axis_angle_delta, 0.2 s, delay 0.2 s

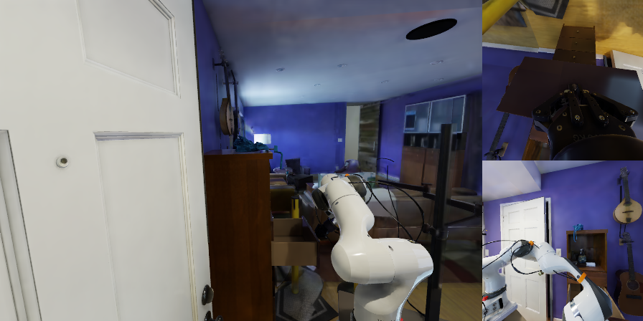R 666 226 -594, -13 70 -70, -93 -33 -17, 15. Camera -611 124 108, 89 43 -14, 43 -90 -4

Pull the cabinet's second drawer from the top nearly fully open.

position: 0.1 -0.6 -0.6; rotation: -0.67 -0.39 0.63 3.3; gripper: 5.0
